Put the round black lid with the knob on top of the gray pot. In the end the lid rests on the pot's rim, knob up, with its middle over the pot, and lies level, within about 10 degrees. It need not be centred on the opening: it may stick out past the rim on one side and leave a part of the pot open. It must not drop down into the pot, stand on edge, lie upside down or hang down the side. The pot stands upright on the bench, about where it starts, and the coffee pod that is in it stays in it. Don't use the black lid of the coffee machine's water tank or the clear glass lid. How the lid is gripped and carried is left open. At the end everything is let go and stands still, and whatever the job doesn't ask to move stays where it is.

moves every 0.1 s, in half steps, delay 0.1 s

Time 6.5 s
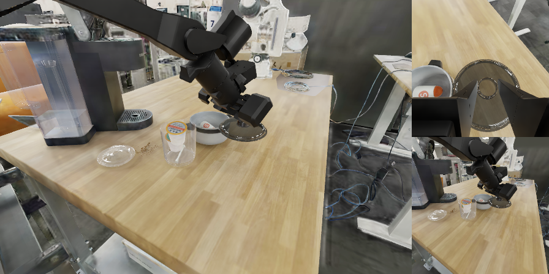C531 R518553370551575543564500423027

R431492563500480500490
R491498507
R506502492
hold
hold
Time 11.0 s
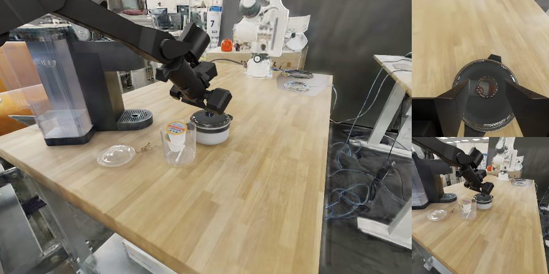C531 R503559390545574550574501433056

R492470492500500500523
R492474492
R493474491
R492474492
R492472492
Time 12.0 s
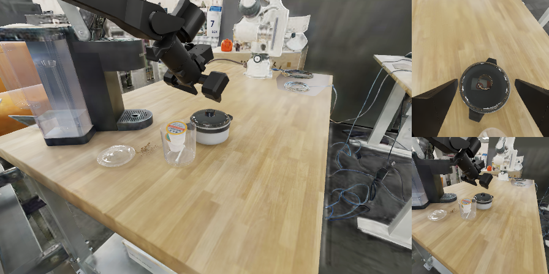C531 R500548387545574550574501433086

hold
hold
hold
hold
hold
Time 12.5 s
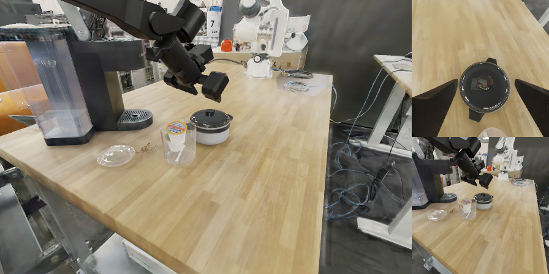C531 R500548387545574550574501433086

hold
hold
hold
hold
hold
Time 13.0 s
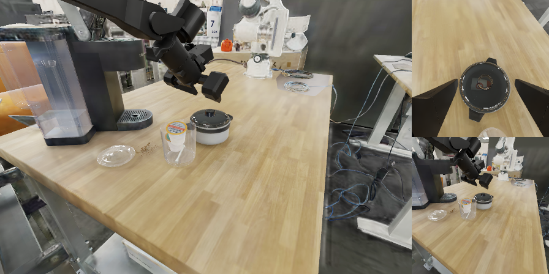C531 R500548387545574550574501433086

done
